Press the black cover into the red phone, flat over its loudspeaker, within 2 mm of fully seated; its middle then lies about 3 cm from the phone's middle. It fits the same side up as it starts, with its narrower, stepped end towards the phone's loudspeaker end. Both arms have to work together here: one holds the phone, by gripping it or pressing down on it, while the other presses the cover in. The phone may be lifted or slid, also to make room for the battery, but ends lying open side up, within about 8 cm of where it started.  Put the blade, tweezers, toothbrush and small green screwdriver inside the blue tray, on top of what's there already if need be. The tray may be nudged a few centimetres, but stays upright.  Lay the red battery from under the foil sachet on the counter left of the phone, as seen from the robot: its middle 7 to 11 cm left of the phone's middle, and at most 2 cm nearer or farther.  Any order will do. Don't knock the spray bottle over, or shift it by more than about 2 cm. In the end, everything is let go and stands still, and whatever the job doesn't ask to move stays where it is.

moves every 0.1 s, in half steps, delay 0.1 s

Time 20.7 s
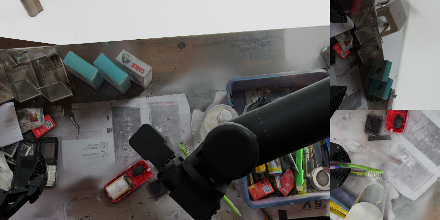C578 R517706259515598515569479569009e582614278 L427692273518557580598498480105e439625145

R556458463493528512492e578460496
R562472465496524510492
R555482471496522506492
R557486473494526508492e577472472
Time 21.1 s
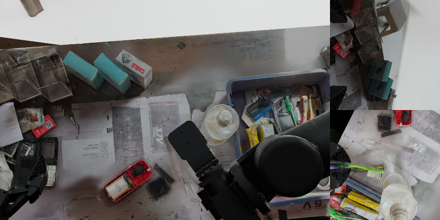C578 R528698252510599509582487555009e598608276 L427692273518557580598498480105e439625145

R565490479493530512492e594462458
R551492490496520506492
R546498510496514504492
R551502530498514506492
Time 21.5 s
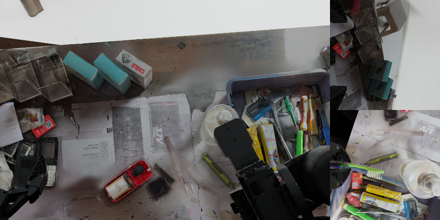C578 R538697249505600503591494541009e613603269 L427692273518557580598498480105e439625145

R553504532500514502492
R540510546500508502492
R533514562500506502492e520468491
R537514576502508500492
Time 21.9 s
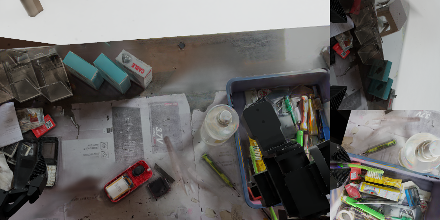C578 R548699257502600501594498535009e623597262 L427692273518557580598498480105e439625145

R522508547
R522510547
R523514557498504502492
R531516575500508500492
